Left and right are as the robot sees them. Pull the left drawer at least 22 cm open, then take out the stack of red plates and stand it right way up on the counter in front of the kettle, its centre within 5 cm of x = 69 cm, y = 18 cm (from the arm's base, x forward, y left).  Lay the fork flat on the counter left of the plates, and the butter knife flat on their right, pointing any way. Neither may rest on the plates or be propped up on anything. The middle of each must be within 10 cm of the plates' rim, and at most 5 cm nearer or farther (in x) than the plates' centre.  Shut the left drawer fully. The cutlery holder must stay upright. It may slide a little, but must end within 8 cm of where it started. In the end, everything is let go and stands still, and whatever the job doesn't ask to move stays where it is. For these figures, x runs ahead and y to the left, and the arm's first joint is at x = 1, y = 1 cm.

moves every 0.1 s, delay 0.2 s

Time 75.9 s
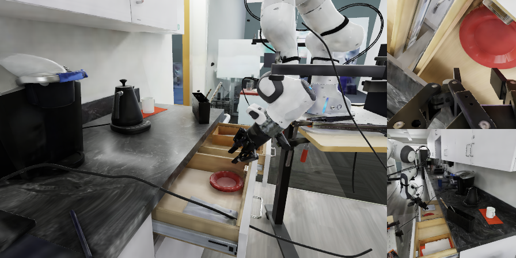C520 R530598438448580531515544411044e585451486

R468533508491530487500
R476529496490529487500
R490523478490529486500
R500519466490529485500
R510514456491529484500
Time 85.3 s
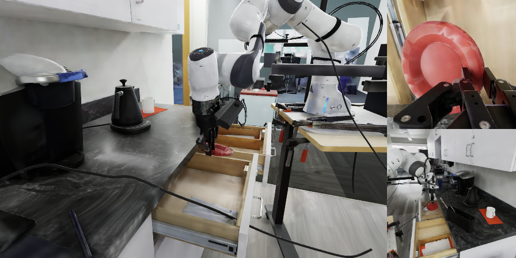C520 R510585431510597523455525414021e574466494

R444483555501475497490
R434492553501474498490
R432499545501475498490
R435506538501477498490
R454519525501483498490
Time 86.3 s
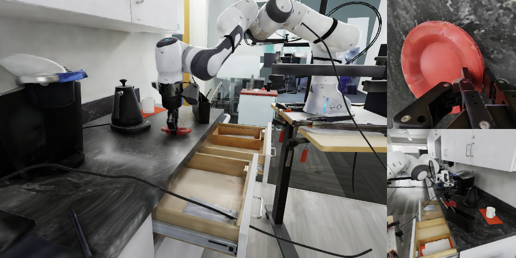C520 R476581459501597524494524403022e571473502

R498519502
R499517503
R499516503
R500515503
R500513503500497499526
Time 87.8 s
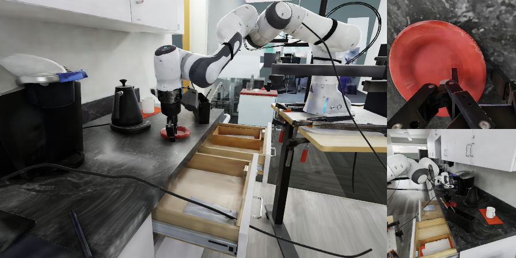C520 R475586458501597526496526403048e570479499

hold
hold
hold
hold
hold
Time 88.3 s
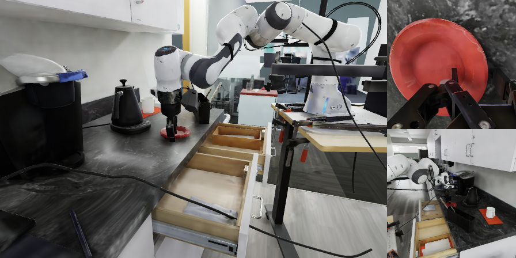C520 R475586459501596526497526404048e570479499

R500491499
R500484497
R503466498499501499500
R508451500498502497500
R524442519495507492500
R539440537491511487500
R553444556488514483500
R562447567487515482500
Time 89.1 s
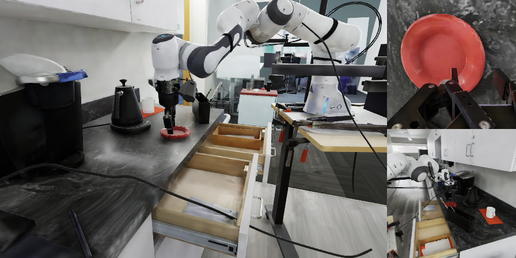C520 R474575459502597524494524403048e571473502

R568450570487515481500
R572451567487515481500
R573451564488515481500
R573451561488516482500
R571454558488516482500
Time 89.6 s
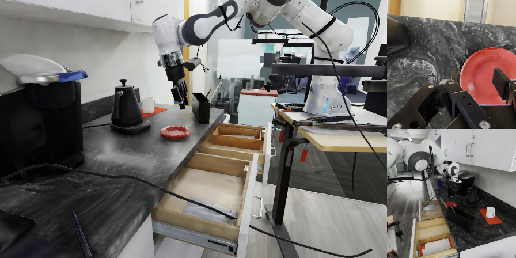C520 R488558483526597504478510403048e576455523

R570457556487517482500
R563466548488517482500
R557474540489516483500
R545483525491512487500
R535488514494509491500
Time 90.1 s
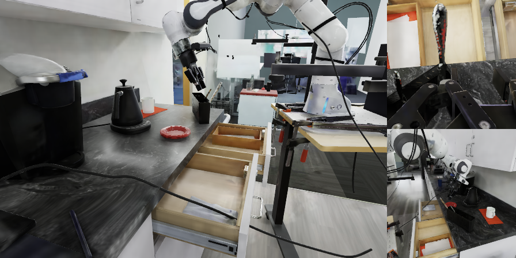C520 R506543506545588482459502409048e586442539

R525491503496505494500
R519491497498503496500
R516491496499502498500
R514491496
R513491497
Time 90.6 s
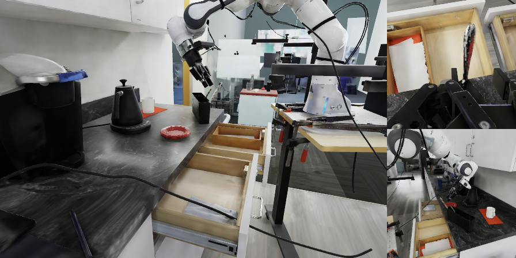C520 R513542512550582471452499413048e589441544

R512491498
R511493499
R508495501
R505498501
hold
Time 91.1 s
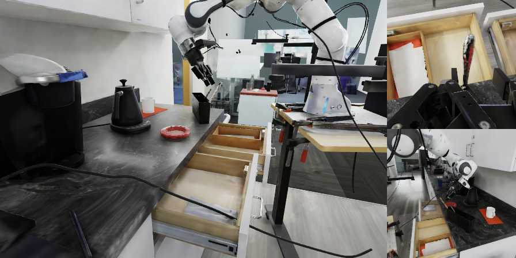C520 R516540511551581471451499413048e590439544

R499502500
R497503499
R496502499
R495502499
R496502499
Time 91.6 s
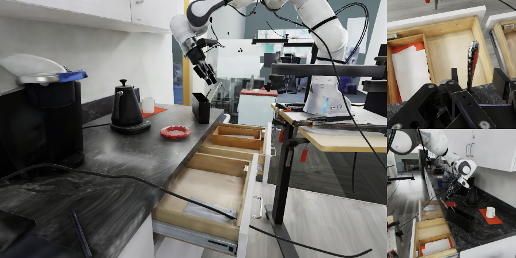C520 R518539512551581471450500413048e592437544

R497502499
R497502499
R498502499
R498501499
R498501499
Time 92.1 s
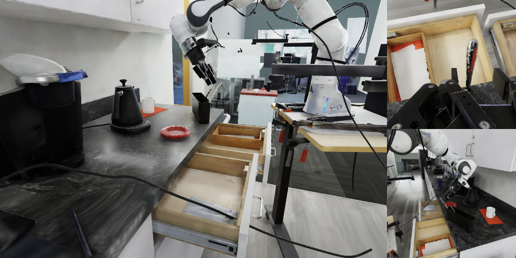C520 R517539512551581471450500413048e592437544

R498501499
R498501499
R498501499
hold
hold
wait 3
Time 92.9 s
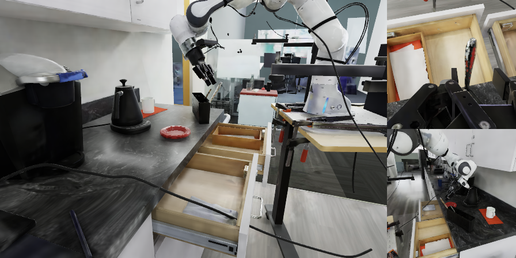C520 R517540511551581470450499413048e591438544

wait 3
R503502500
R505506499
R510513496
R515520493
R517523492
R518523492
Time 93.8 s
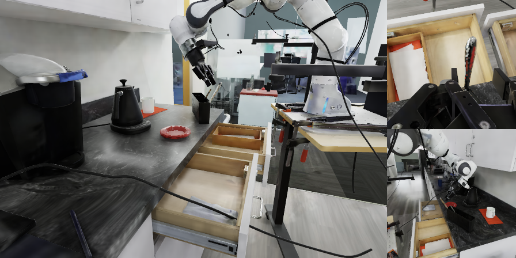C520 R517541511551581470450499413048e591438544

R515517495
R512512497
R509506498
R507503499
R506501500
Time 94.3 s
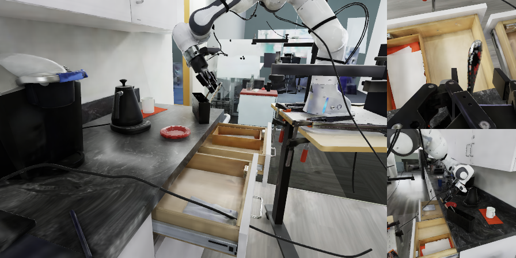C520 R521548509552580470450500413048e591438544

R505500500
R505500501501500501460
R505499501501500501460
R505497502501500500460
R504496502501500500465
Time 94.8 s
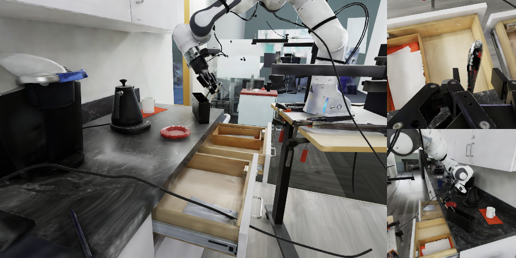C520 R521549508551580470450500413040e591438544

R502496502501500500475
R501497501500500500485
R502492499500500500485
R503487498500500500485
R507470495
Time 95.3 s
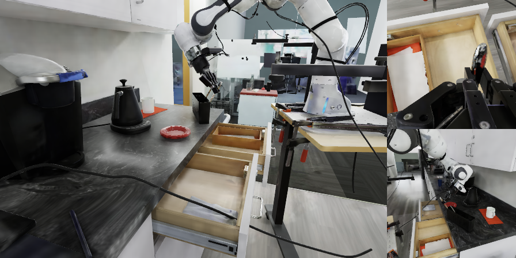C520 R523548508551581471450500413015e593436543

R511455493
R517440491
R520432491
R521434492
R521439492
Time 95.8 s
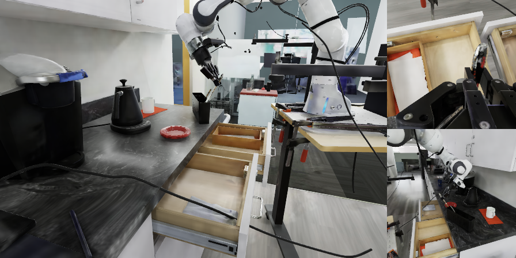C520 R524537506550581470449499414015e597430540

R518454494
R514467496
R510482498
R506491499498498498490
R504495500498498498490
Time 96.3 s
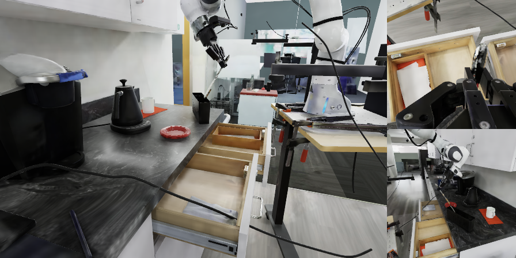C520 R529518504549582471449500414015e607421534

R503496500498498498490
R502495499498499498490
R502495499
R501495498
R499496499
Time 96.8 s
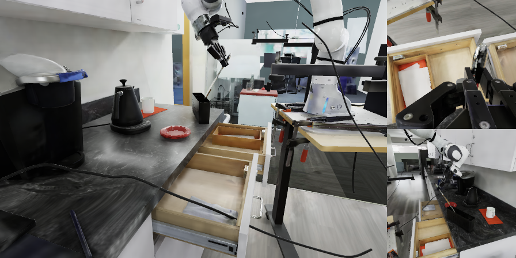C520 R531518504550582471450500414015e608420533

R498497499
R497498499
R496499500
R497500500
R497501500
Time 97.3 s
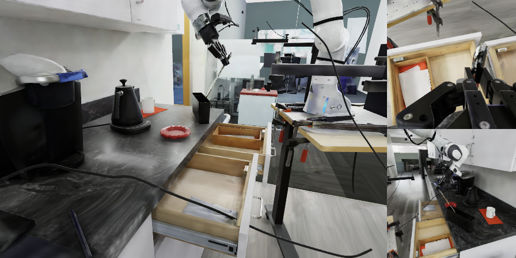C520 R531516504551581471450500413015e608420533

R498502499
hold
hold
hold
hold
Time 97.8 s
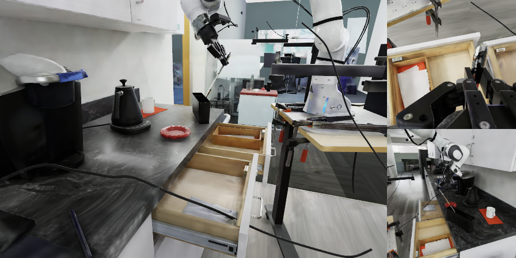C520 R531516504551581470450499413015e607421534

hold
R494499497503500503490
R488499494505500506490
R474500486510500514490
R461502480516501520490
R457512479519501524490
R458521480520502526490
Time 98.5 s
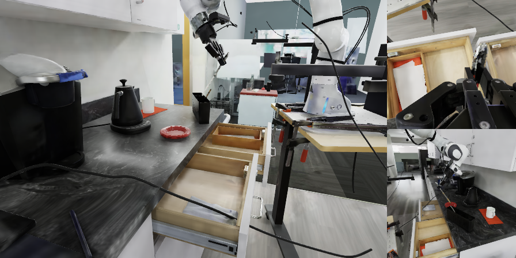C520 R526516501546584472451498413015e607421533

R464541487519502526490
R470558494519502525490
R475571499518502524490
R476578501516502523490
R475580499515502523490
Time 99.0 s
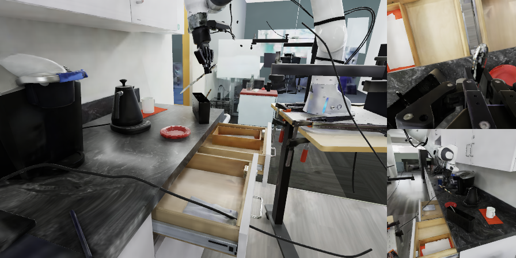C520 R510527492517598490450500413015e606420527

R474581496514502523490
R473581493513501523490
R472580490512500523490
R475574490510500521490
R478569491508500519490
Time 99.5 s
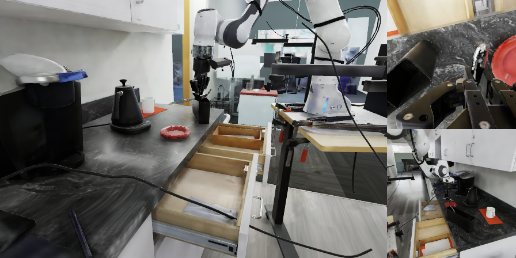C520 R499556492489599510448503415015e597427523

R483557495505500514490
R485548498502499509490
R489537500500499506490
R492529502499499504490
R495521500499498503490
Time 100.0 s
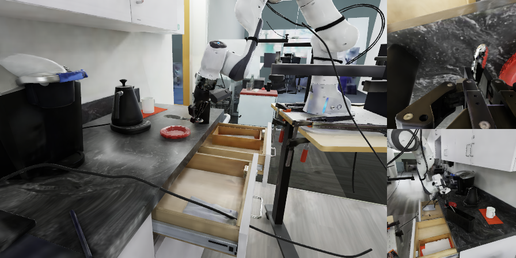C520 R494580492472594521447503416015e585438515

R497515498499498502490
R498508495498498502490
R499504494498498502490
R500502494498498502490
R501501494499498502490
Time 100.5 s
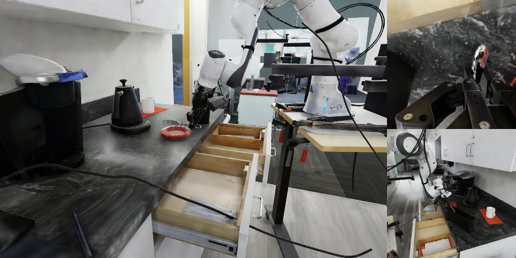C520 R492587494471593521446502416015e582443514

R501499494499498502518
R501498494499498502518
R502498495499498501518
R502498496499499501509
R503498497
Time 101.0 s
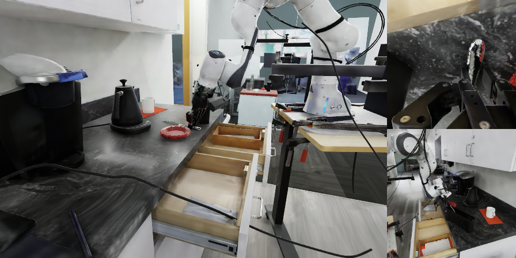C520 R492587493470593521447502415028e581444514

R503499497
R503499497
R503499497
R504499498
R504499499
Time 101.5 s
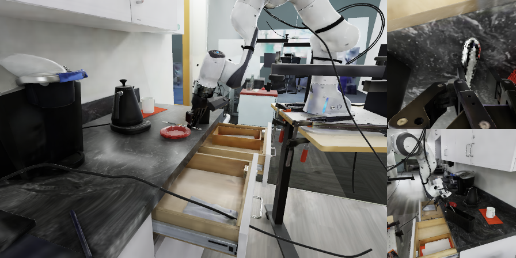C520 R491587492470593520447501415032e581444514

R505499500
R504499501
R504498501
R502498501
R501497501
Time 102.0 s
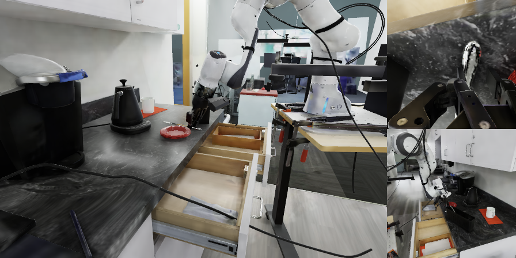C520 R492587492469593519447500415032e582444513

R501497501
hold
hold
hold
hold
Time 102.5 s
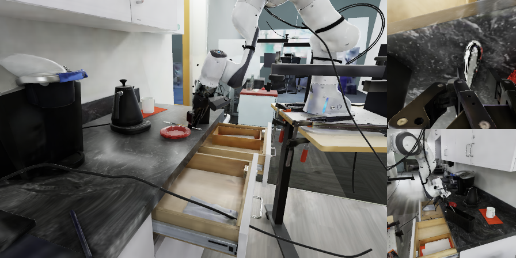C520 R493586492469593519447500415032e582443513

hold
R501494499
R502487498
R506469497499500499500
R511453496499501498500
R515437504496503492500
R519427515494505485500
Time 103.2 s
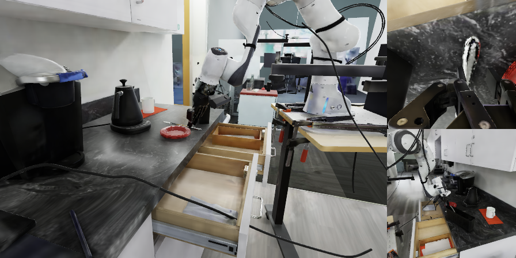C520 R492582491468593519447499415032e584440514

R520421525491507480500
R521419530489507478500
R522423529487507478500
R520427526486506478500
R518442526484505478500
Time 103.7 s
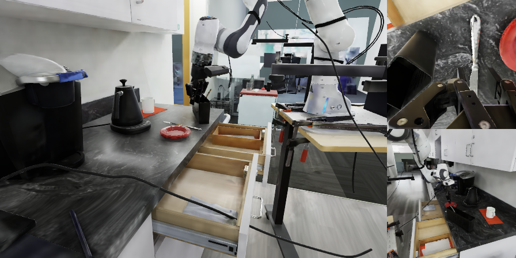C520 R496556498487598513437502422032e597427521

R515455527481505478500
R514478533478504479506
R512496538475503481506
R510512542473503482507
R508522544471503483500
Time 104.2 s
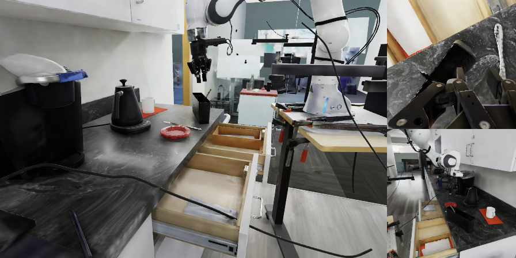C520 R505537513513599498430508429036e604422527

R504524539472502485505
R501523534474502487500
R496516521478501491500
R493509510482500494500
R490502500487499497500
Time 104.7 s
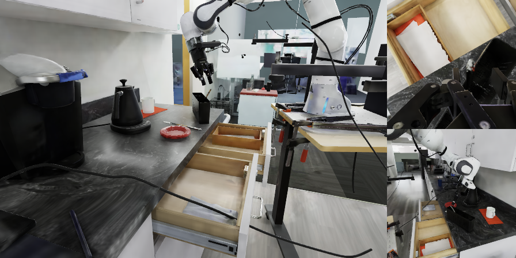C520 R512544533532591473426506433044e599429540

R489497494490498499500
R490495492492498500500
R491495491492498501500
R491496491492498501500
R492497491492498501500
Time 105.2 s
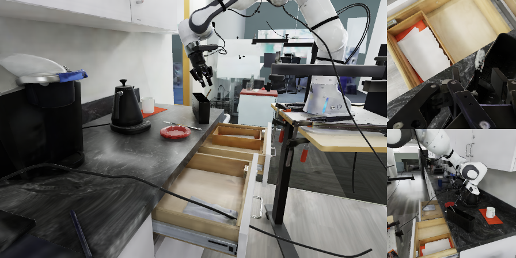C520 R512546536536587466425505433044e595435545

R493498494494498500500
R494500496496499500500
R496501498
R498501499
hold
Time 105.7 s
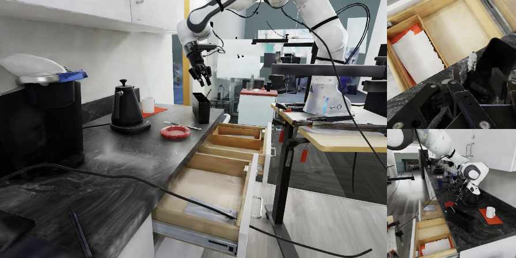C520 R510545534536585462427501432044e594436546

R501499500
R502498500
R502498501
R502499501
R502499501
R502499501
R502499501
R502499501
R502499501
R502499501
R502499500
R502499500
R502499500
R502500500
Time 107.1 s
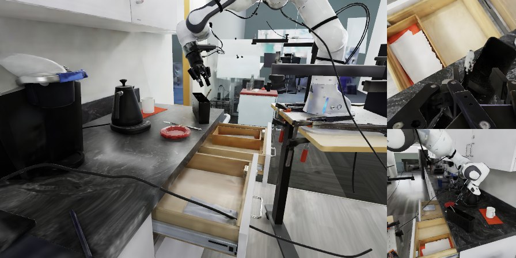C520 R510545534536585461427500432044e593437546

R502500500
R502501500
hold
hold
hold
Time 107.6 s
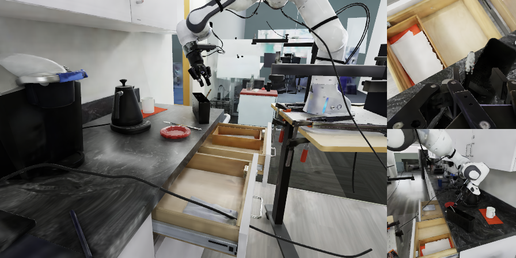C520 R510545534536585461427500432044e593437546

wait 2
R500504499
R502507497
R505515493
R507522491
R508525489
R508524489
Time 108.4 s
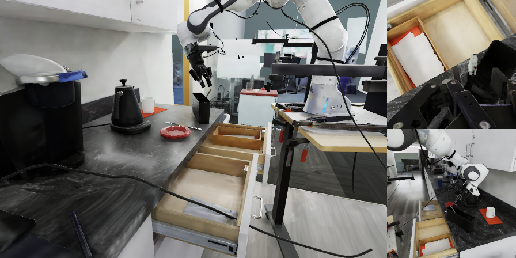C520 R512547533537584461427501432044e593437546

R505519491
R502513493
R498507495
R496504497
R495502497
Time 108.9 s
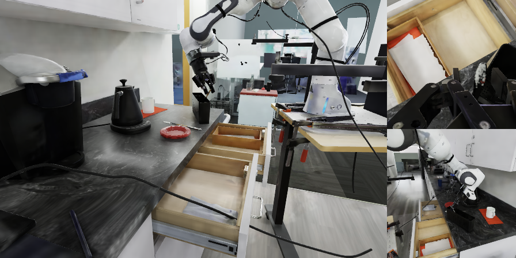C520 R516554531538584461427501432044e593437546

R495501497
R495501497500500502460
R496501497500500502460
R498500498500500501460
R499500499500500500469
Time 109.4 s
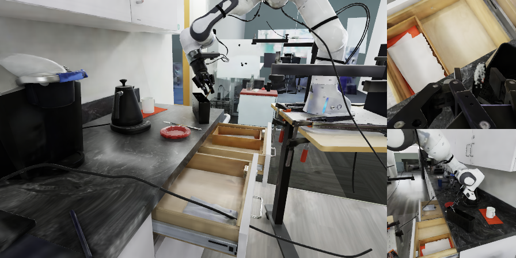C520 R515554530537585461427501432036e593437546

R500500500500500500479
R500500501500500500487
R502493499500500500488
R504487497500500500488
R508469492
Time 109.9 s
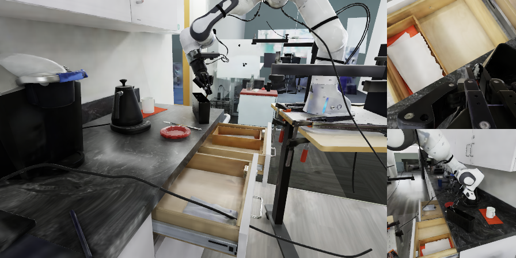C520 R515554530536585461427500432012e594436545

R513454488
R518440484
R523431481
R524434482
R524439483
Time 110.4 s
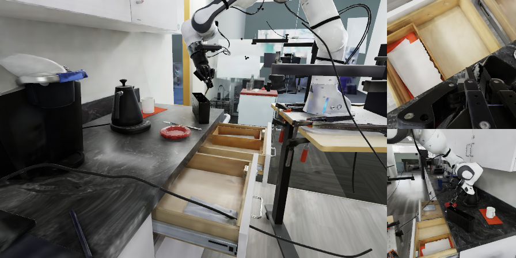C520 R516543526535585461426499433012e598430542

R520455488
R517469491
R512483495
R509493497499501497490
R506497499499501497490
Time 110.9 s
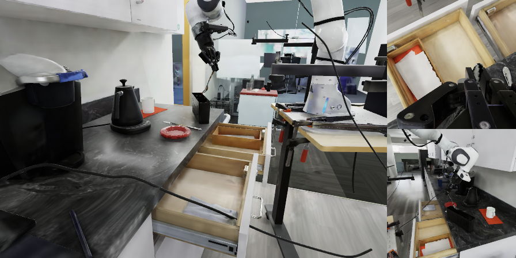C520 R521524521534586462427499432012e608421535

R504498500499501497490
R503497500
R502496500
R502497500
R500497500
